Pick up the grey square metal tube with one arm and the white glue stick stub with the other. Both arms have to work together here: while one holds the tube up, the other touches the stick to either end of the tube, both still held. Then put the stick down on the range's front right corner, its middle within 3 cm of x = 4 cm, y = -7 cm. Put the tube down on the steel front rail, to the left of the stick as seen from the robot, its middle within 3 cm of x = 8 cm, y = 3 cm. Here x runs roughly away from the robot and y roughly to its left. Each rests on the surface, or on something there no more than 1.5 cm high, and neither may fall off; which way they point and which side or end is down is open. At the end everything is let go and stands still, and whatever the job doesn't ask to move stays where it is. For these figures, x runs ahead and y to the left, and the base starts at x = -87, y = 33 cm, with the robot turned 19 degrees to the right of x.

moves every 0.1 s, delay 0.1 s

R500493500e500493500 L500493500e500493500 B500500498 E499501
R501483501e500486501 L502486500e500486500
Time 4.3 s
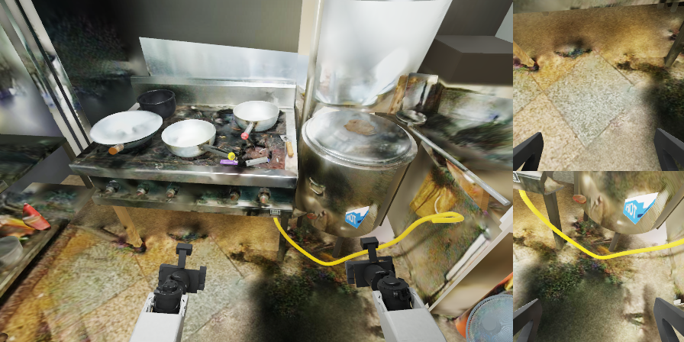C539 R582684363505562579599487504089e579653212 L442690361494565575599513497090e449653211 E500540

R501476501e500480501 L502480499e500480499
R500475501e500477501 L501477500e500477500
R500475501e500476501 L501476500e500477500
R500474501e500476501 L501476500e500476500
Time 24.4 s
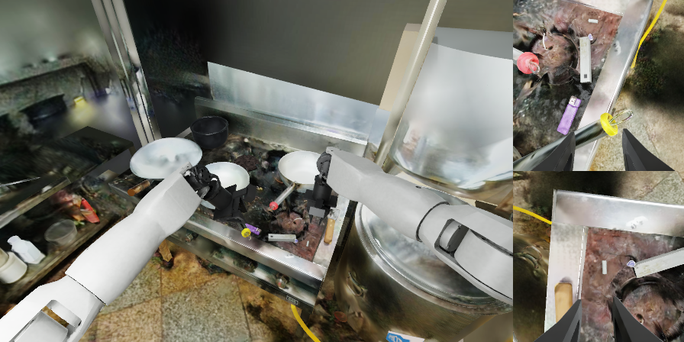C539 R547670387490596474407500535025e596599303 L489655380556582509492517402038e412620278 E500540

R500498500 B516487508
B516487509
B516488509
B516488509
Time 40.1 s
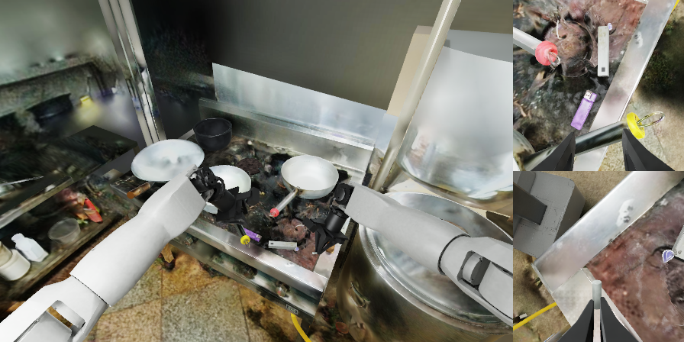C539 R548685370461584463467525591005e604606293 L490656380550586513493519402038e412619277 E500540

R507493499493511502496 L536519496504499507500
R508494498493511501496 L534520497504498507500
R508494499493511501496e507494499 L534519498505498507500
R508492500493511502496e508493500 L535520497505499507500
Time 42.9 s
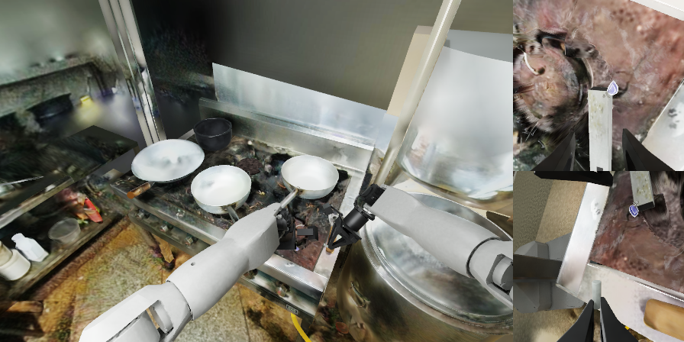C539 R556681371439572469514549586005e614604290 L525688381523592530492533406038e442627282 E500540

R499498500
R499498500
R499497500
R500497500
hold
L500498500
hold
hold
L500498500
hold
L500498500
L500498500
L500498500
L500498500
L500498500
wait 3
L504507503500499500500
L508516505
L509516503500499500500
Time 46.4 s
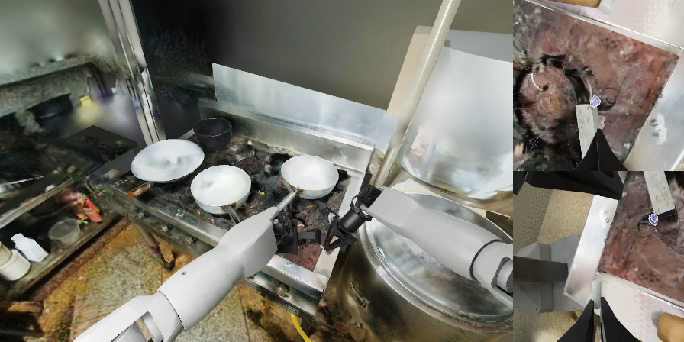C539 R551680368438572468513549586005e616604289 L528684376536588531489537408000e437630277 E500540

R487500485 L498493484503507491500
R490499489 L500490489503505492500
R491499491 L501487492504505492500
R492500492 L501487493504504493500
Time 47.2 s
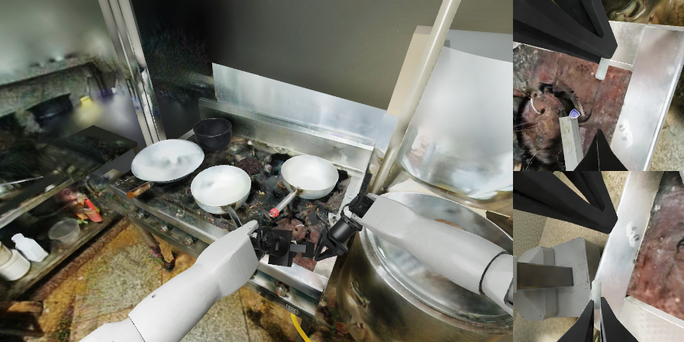C539 R542680360439572468514550586005e619607285 L528681366555578529482545412000e427634268 E500540

R496499496 L500491498502502496500
R495499494 L500491497502502496500
R497500496 L499493498502501497500
R499500498 L500493501
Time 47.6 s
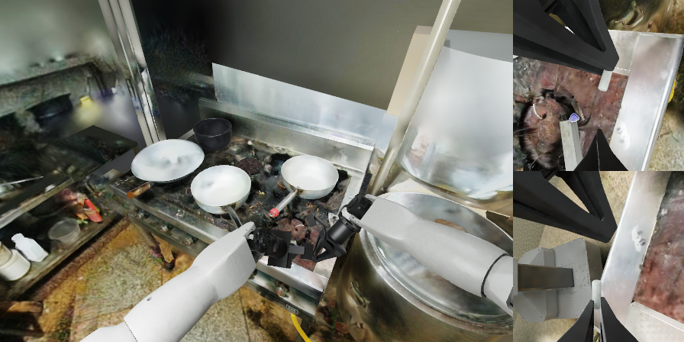C539 R540680359439572468514550586005e620607284 L528679364559576528482546413000e425634266 E500540

L500493502
L500493503
L500493503
L500493503
L500495502
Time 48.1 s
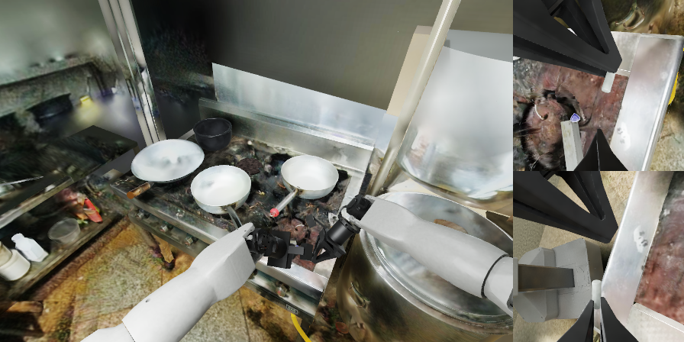C539 R540680358439572468514550586005e620607284 L528679364560575529482547414000e425634266 E500540

L500497501
R501498500 L500497500
R501498500 L500497500
R500498500 L500498500
hold
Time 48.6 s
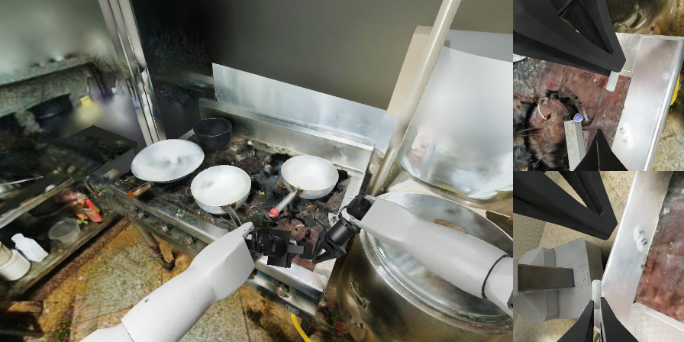C539 R540680358439572468514550586005e620607284 L528678365560574529483548414000e425634266 E500540

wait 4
R500498500
R500498500
R500498500
hold
L500498501
L499498501
L500498500
R500498500 L500498500
L500498500
R511498510 L499499508498497505539
R523498520 L499500515496493509539
R526498523 L501498517496494509531
R525495525 L506493518497494507510
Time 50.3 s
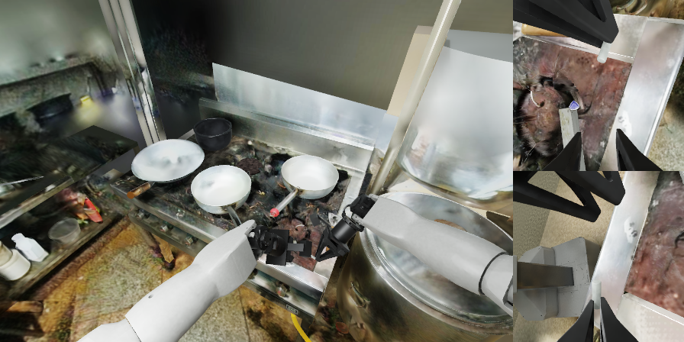C539 R544681361438572468514550585005e619607285 L526681366554579529484544411028e426634267 E500540

R526496524 L503496518496493509500
R521497522 L502498516497494509500
R521497522 L503497518496493510500
R522497521 L502497520496492511500
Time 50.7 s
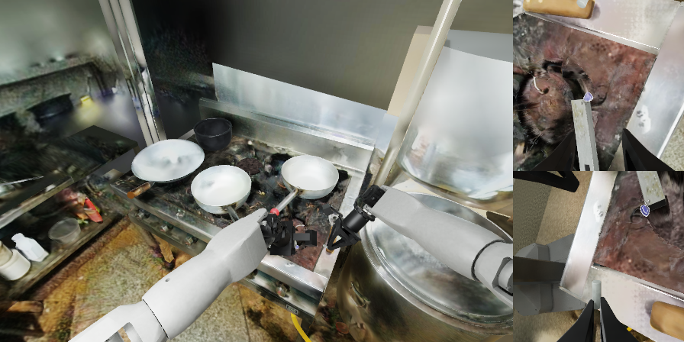C539 R556680371438572469515550585005e615604289 L526680374540587529488537408038e433630275 E500540

R515497517 L504496516497495508500
R510496513 L505498515497494508500
R507497508 L502506514495492511500
R504498506 L503506510496494508500
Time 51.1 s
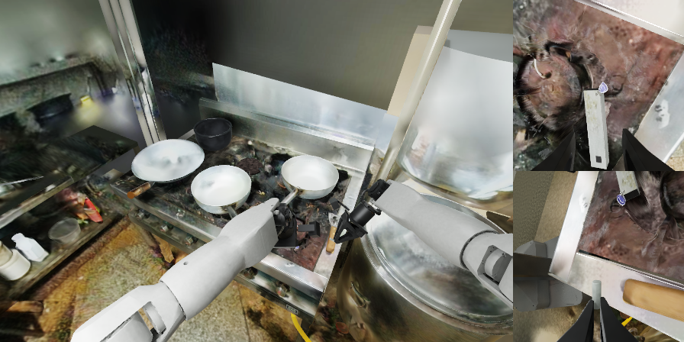C539 R562680377438572469515549586005e610603293 L525682380525593528494530405038e440627282 E500540

R501497503 L508502506498496505500
R501497501 L505504504498496505500
R500498500 L500508504498496506500
L503506502498497504500
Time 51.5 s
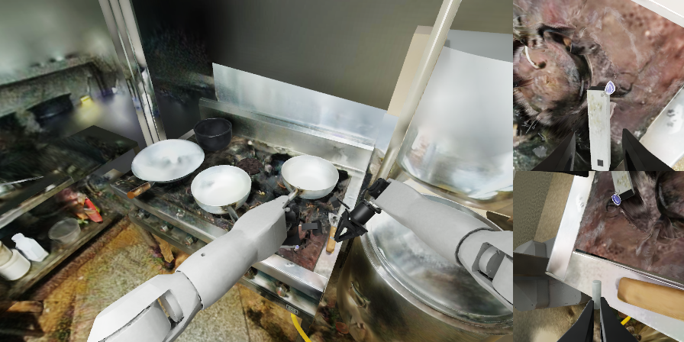C539 R563680378438572469515549586005e608602294 L526685382516595526497527404038e446624286 E500540

R500498500 L504503502498498504500
R500498500e502492503 L503500502499499503500
R501497500e502491503 L503500502499499502500e512499500
R501495503 L502502502499498503500e514500499
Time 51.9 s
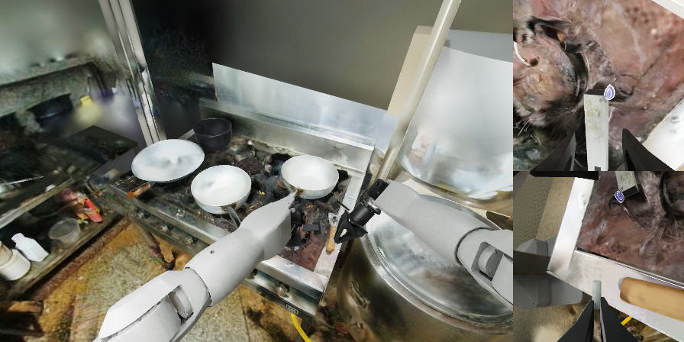C539 R562681377439572468514550585005e608602295 L526688383510597524499524403038e451623287 E500540

R500495503 L503504501498497503500
L505505495
R501501498 L504500497
L502498499
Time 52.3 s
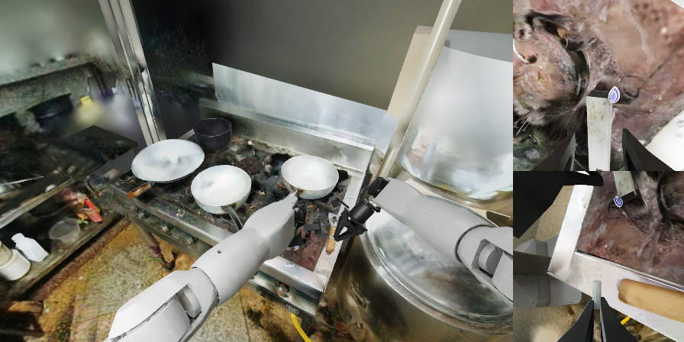C539 R562679378438572468514550586005e608601295 L526690384506597523501523403038e455624287 E500540

L502497499
L502498499
R500498500 L502498499
R500498500 L501498500
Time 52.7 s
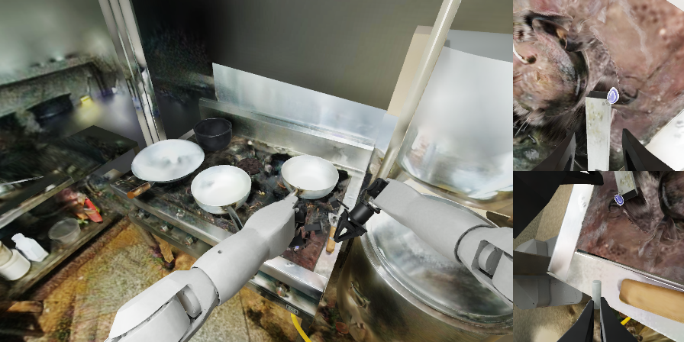C539 R562680377438572468514550585005e608601295 L526690384506597523501523403038e455624287 E500540

R500498500
R501498500
R501498501
R501498500 L500498500
R499498500 L500498500
R499498500 L501498500
R500498500 L500498500
R500498500 L500498500
L500498500
R499498500 L500498500
R500498500
L500498500
L500498500
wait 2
L500498500
R500498500
hold
L500501501
L500504502
L501504502
L502504502
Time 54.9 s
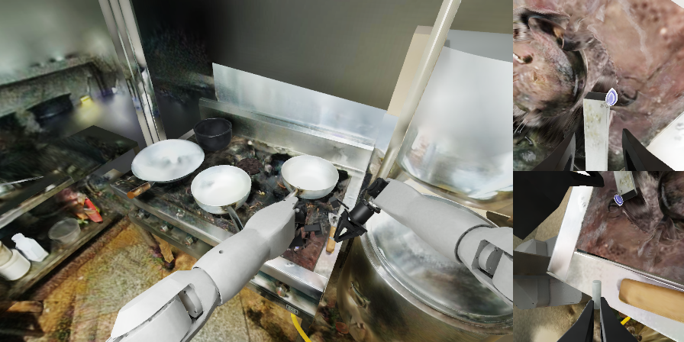C539 R562680378438572468514550586005e608601295 L526691384505597522502522402038e456624287 E500540

L503505502
L502505502501500499500
L502505502e507504495
L502505502
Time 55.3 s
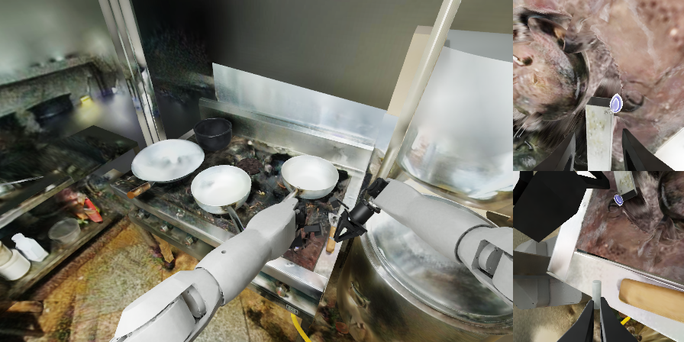C539 R562680378438572468514550586005e608601295 L526693385506597523502523403038e457624287 E500540

L502508499
L503508497
L502506499
L502506500
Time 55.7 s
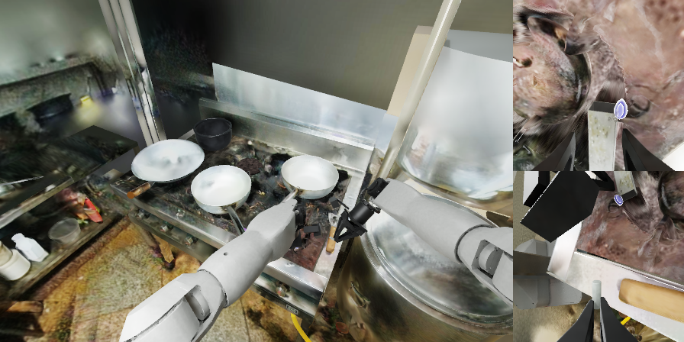C539 R562680378438572468514550586005e608601295 L526695386506597523502523403038e459625287 E500540

L502506499
L502506498
L500500500
hold
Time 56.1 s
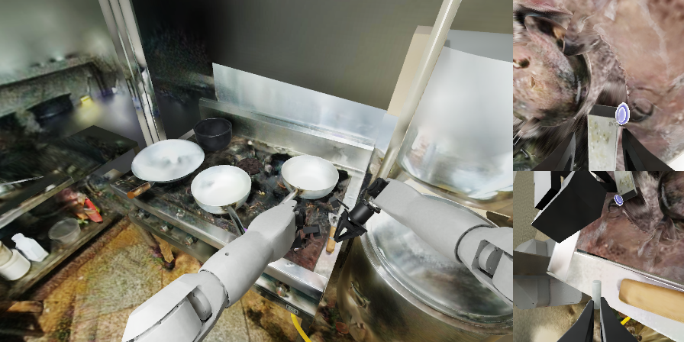C539 R562680378439572468514550586005e608601295 L526696386505597523502523403038e460625286 E500540

hold
hold
hold
L500499500
L500499499500499501462
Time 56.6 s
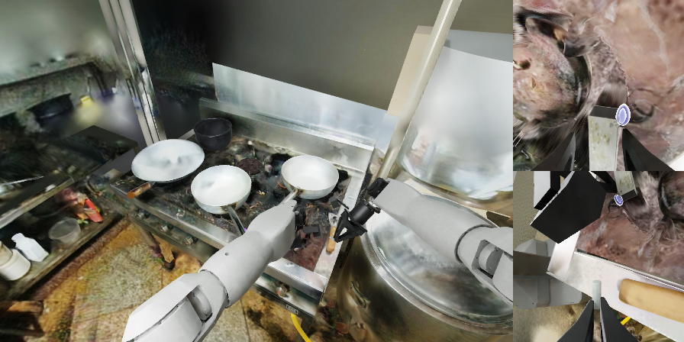C539 R562680378438572468514550586005e608601295 L526696386506597523501523403038e460625286 E500540

L500499499500499501462
L500499499500500500476
L500499499500500500478
L500499500500500500478
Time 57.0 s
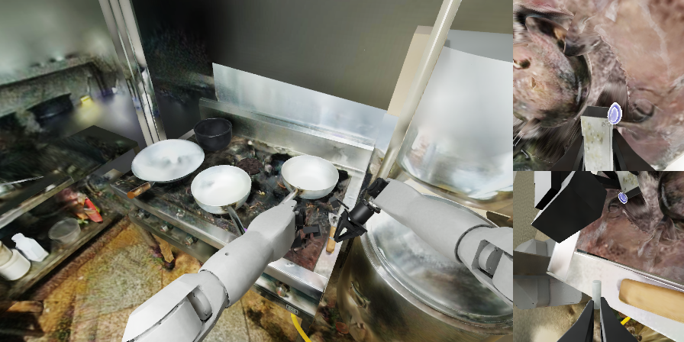C539 R562680378439572468514550586005e608601295 L526696386506597524502523403022e459625286 E500540

R500498500 L500499499500500500478
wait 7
L500498500
L500498500
hold
L500498500
L500498500
L500498500
L500498500
R500498500 L500498500
L500498500
hold
L501498500
hold
hold
L499498501
hold
hold
hold
L500498501
L499485495500501499490
L498471490501502497490
L498468486504505492490
L496474486506507488490
R497498497 L494483480506509485490
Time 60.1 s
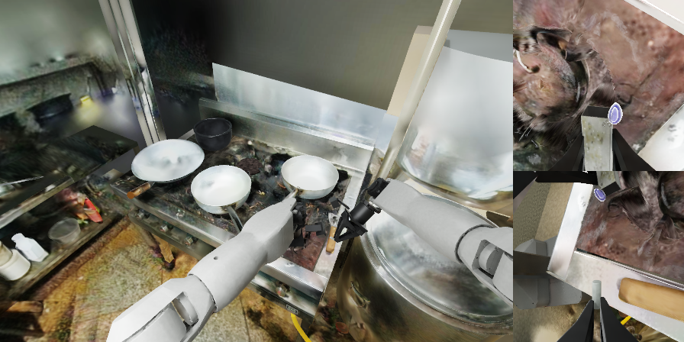C539 R563680378439572468515550586005e609601295 L528687382514596526498526404022e452627283 E500540

R494497493 L496488475506510484490
R486495483 L496489477505509486490
R481495473 L498488479505509487490
R483496473 L499488486505507490490
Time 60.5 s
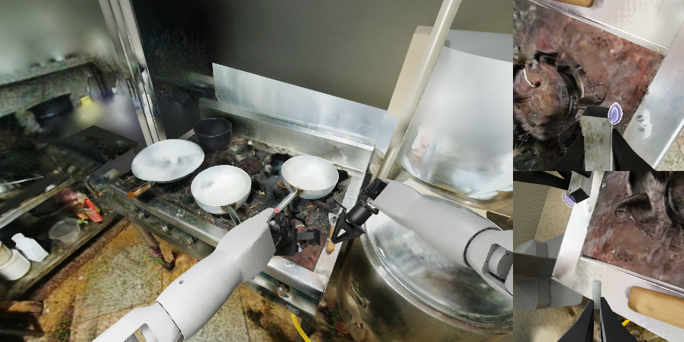C539 R558679374439573469515549586005e613601292 L527683373537588529492534406022e439633273 E500540

R484497474 L500486488505505490490
R483496476 L500487489504505491490
R481493474e517497489 L500488489504505491490
R486496480 L499492491503504494490
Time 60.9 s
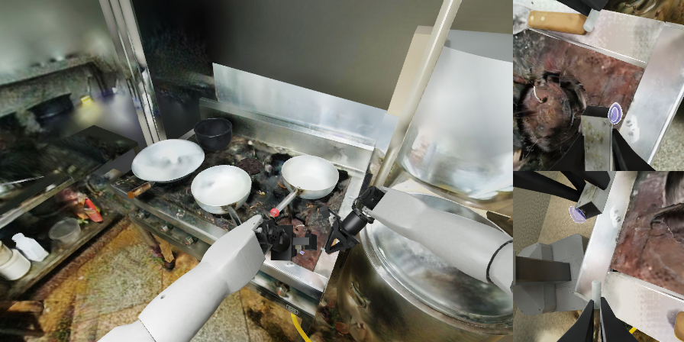C539 R551677364438572469515549586005e621601287 L528679368551581530489541409022e433636267 E500540

R489497487 L499493494502503495490
R488497492 L500492497502502496490
R488497494 L500490499502501497490
R488497494 L500492499502501498490
